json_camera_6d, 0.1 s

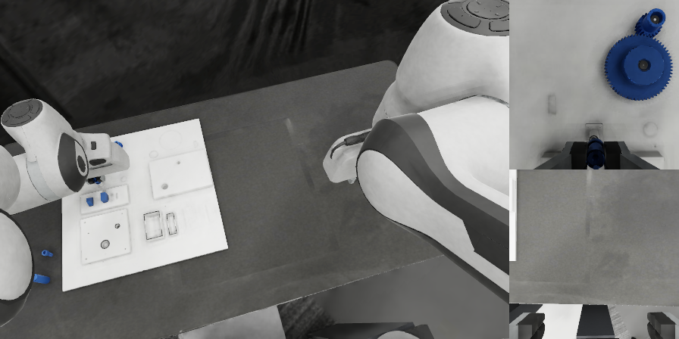R 201 -2 525, 3 46 89, 96 -27 11, 77. L -398 23 815, 0 43 90, 97 -23 11, 12. Camera 790, -1 -43 -90
{"right": {"position": [0.201, -0.002, 0.525], "rotation": [-0.292, -0.846, 0.447, 0.956, -0.271, 0.112], "gripper": 0.077}, "left": {"position": [-0.398, 0.023, 0.815], "rotation": [-0.253, -0.872, 0.419, 0.967, -0.230, 0.106], "gripper": 0.012}}

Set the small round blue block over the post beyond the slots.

{"right": {"position": [0.201, -0.002, 0.525], "rotation": [-0.292, -0.846, 0.447, 0.956, -0.271, 0.112], "gripper": 0.078}, "left": {"position": [-0.399, 0.023, 0.818], "rotation": [-0.253, -0.872, 0.420, 0.967, -0.230, 0.106], "gripper": 0.007}}
